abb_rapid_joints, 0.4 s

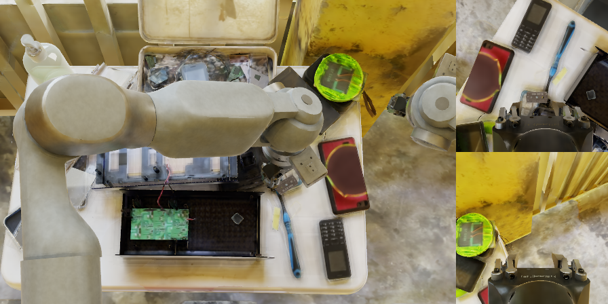R joints 12 27 -64 107 146 -13 71, 491 -333 127, 31 -16 -94, -46 -89 0, 59. L joints 151 85 -86 -87 -25 13 53, 389 -91 72, -5 -9 -99, -49 87 -6, 55. Camera 89 40 1244, 29 -1 -96, -4 -100 0
T_ROB_R: MoveAbsJ [11.6,26.7,-64.2,107.2,145.9,-13.3,71.4], vmax, fine, tool0;
T_ROB_R: g_MoveTo 58.9;
T_ROB_L: MoveAbsJ [150.5,85.2,-86.2,-86.9,-25.0,13.3,52.8], vmax, fine, tool0;
T_ROB_L: g_MoveTo 55.0;

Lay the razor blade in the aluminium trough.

T_ROB_R: g_MoveTo 59.8;
T_ROB_L: MoveAbsJ [151.5,84.6,-87.1,-86.5,-23.7,13.2,53.4], vmax, fine, tool0;
T_ROB_L: g_MoveTo 55.6;
